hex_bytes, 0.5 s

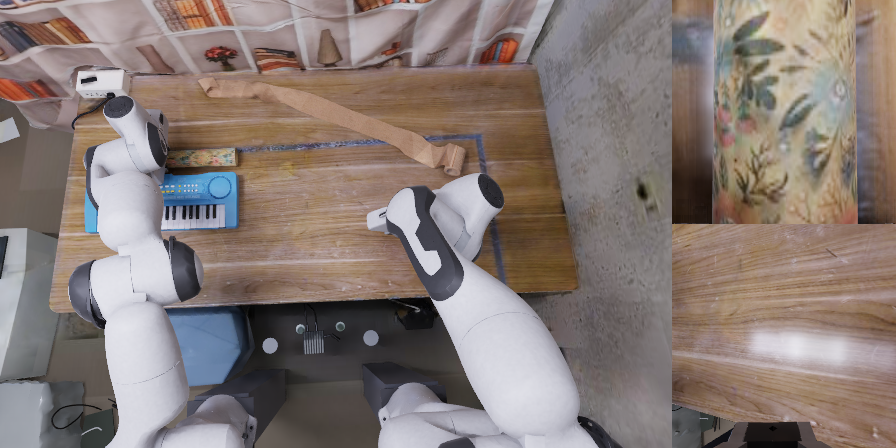R 138 917 238, -49 87 -3, 87 50 5, 0. L -496 1125 510, -1 100 -1, -3 1 100, 51. Camera 1152, 1 96 27, 100 -1 0

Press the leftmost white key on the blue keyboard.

800800800800800800FFF7FC80F7F77FA7FD7DA290
